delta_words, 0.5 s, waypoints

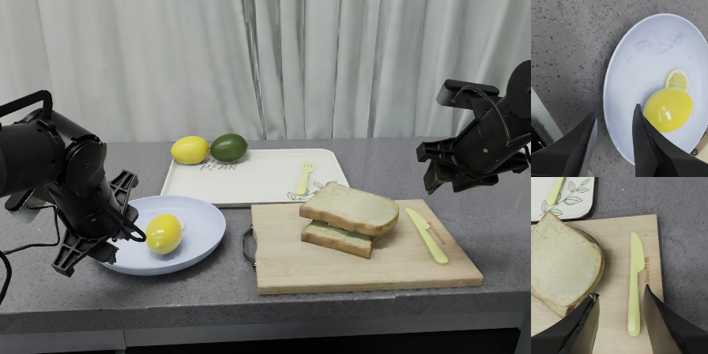R 256 291 594, -17 79 58, 98 16 8, 34. L -206 349 521, -6 86 51, 40 -45 80, 31. Camera 426, 0 43 90, 100 0 0

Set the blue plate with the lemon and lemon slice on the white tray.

R right 3 up 5 near 3 tipaway 1 close 1 L right 7 down 5 near 6 tipaway 2 ccw 4 tipright 13 close 3
